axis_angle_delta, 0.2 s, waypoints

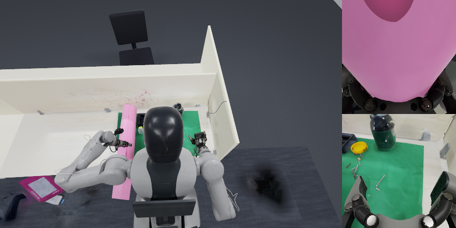R 325 -253 140, 95 20 -24, 21 -98 0, 120. L 255 304 96, 2 -38 -93, -4 -93 37, 111. Camera -178 -27 1397, 48 -2 -88, -5 -100 0

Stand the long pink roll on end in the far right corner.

right position: 0.0 0.0 0.0; rotation: 0.25 -0.47 -0.85 0.1; gripper: 12.1
left position: -1.5 1.7 3.9; rotation: -0.17 -0.24 -0.96 9.3; gripper: 7.0
